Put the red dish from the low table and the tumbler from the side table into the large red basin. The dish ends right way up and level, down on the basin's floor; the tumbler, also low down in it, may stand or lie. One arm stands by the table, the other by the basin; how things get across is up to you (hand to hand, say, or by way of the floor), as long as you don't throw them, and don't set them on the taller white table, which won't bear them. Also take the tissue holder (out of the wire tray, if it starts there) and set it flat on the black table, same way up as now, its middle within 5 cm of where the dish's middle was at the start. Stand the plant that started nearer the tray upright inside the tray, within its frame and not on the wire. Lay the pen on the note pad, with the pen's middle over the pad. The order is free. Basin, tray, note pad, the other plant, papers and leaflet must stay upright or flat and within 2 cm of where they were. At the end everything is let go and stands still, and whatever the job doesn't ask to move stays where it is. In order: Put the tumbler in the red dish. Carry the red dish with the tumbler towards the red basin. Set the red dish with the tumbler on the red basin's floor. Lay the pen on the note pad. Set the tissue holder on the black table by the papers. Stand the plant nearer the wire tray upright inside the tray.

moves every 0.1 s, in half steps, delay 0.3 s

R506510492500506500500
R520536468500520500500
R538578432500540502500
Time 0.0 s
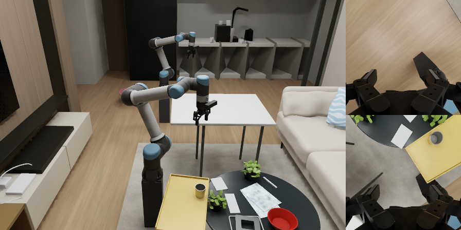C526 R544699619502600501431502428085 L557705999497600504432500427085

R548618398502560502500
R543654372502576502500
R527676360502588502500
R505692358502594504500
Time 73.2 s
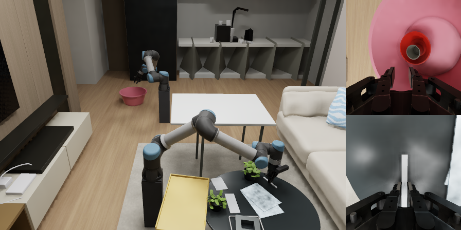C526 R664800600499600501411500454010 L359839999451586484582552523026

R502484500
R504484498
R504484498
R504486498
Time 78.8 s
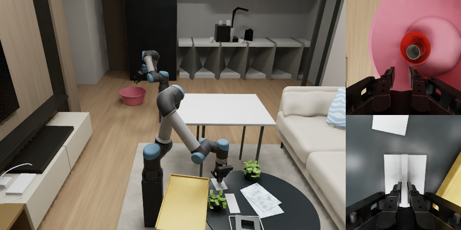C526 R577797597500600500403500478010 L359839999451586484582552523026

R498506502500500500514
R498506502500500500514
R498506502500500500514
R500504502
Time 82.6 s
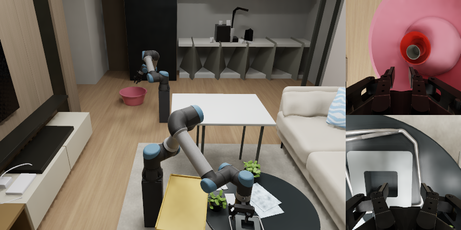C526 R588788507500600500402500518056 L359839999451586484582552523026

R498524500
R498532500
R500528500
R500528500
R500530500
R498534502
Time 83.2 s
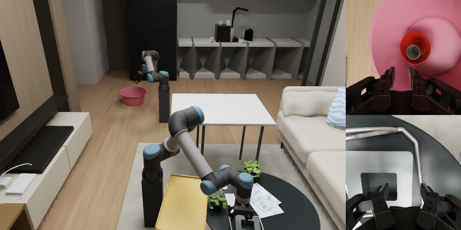C526 R588792507500600500402500518056 L359839999451586484582552523026

R498530502
R498522502
R500514500
R500508500
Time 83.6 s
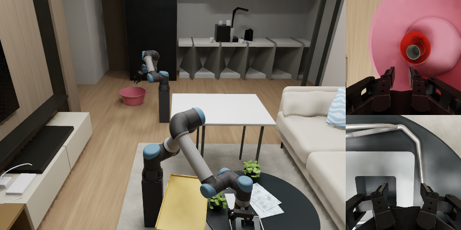C526 R588797507500600500402500518056 L359839999451586484582552523026

R500506500
hold
hold
R498500500500500500460
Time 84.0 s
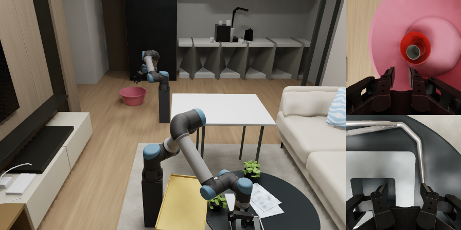C526 R588799507500600500402500518056 L359839999451586484582552523026

R498500500500500500460
R500498500500500500460
R500498500500500500462
R500498500500500500472
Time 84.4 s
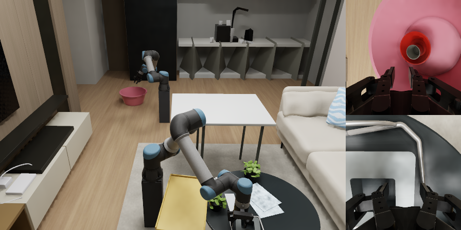C526 R588799507500600500402500518038 L359839999451586484582552523026

R500498500500500500472
R500486500500500500472
R500474500
R500464500
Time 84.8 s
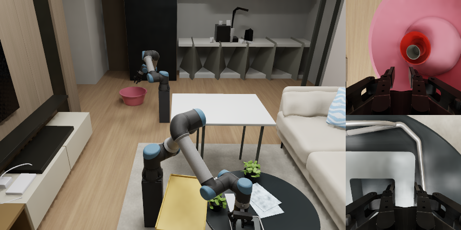C526 R588799507500600500402500518028 L359839999451586484582552523026

R502460498
R502466498
R502464498
R502462498
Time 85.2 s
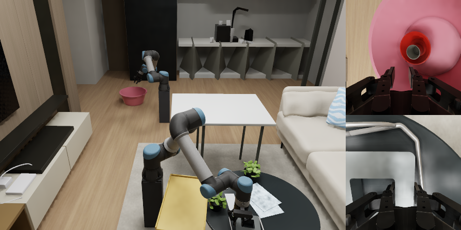C526 R588795507499600501402499518028 L359839999451586484582552523026

R502456498
R502456498
R502464498
R504462498
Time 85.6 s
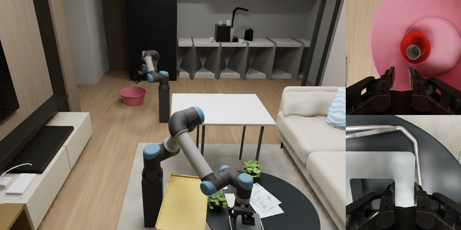C526 R588791507499600501402499518028 L359839999451586484582552523026

R504462498
R502454498
R502456498
R502462498
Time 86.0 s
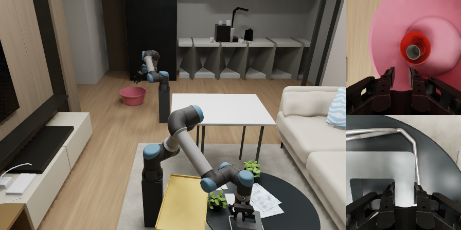C526 R588785507499600501402499518028 L359839999451586484582552523026

R502476498
R502486498
R502488498
R502488498
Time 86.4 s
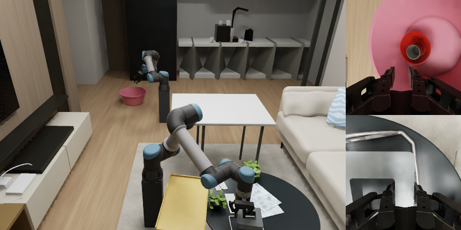C526 R588781507499600501402499518028 L359839999451586484582552523026

R502492498
R500496498
hold
hold
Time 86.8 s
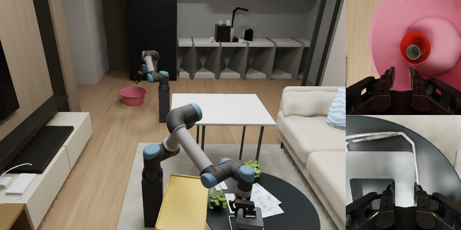C526 R588780507500600501402499518028 L359839999451586484582552523026

hold
R508500498500498500490
R532502492500494500490
R566508484500488500490
R600518480500480500490
R622526479500476500490
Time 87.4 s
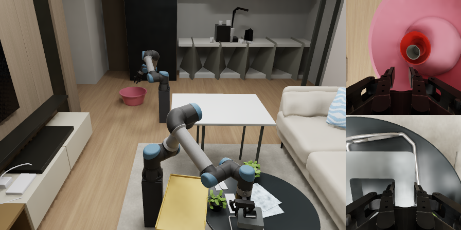C526 R590779506500600500401500517028 L359839999451586484582552523026

R636534485500472500490
R640540495502472502490
R638546507502472502490
R626548515502474502490
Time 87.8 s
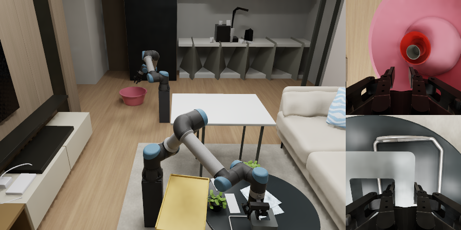C526 R611781502501600499400501503028 L359839999451586484582552523026

R608548520502478502490
R582542520502482502490
R552532516500490500490
R522522510
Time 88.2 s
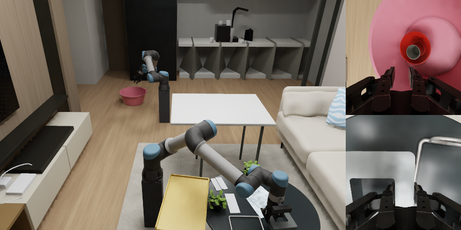C526 R634787504500600500401500487028 L359839999451586484582552523026

R504516506
R500514504
R500514502
R500512502
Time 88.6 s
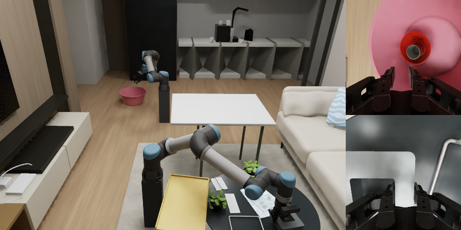C526 R641789506501600499402501482028 L359839999451586484582552523026

R500512502
R500508502
R500506500
R500504500
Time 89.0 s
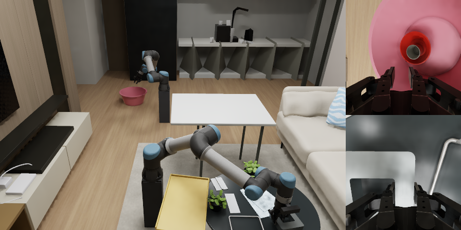C526 R641790506500600499402500482028 L359839999451586484582552523026

hold
hold
hold
R500512500
